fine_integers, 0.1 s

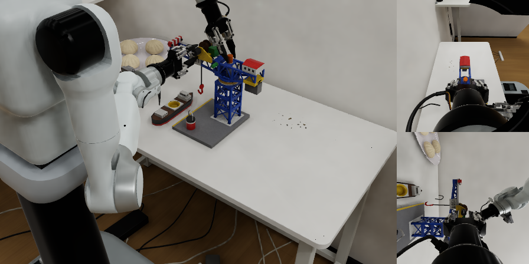R 567 -20 247, 100 -2 0, 0 0 100, 41. L 618 -117 238, 0 -50 -87, -100 1 0, 35. Camera -436 -816 919, 62 49 -61, 62 -79 0
56745,-2027,24700,12213,11930,11968,4075,61772,-11708,23836,19163,-19355,5140,3531

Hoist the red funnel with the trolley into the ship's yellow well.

56751,-2157,24670,12226,11916,11940,3583,61709,-11674,23674,19172,-19374,5119,2933
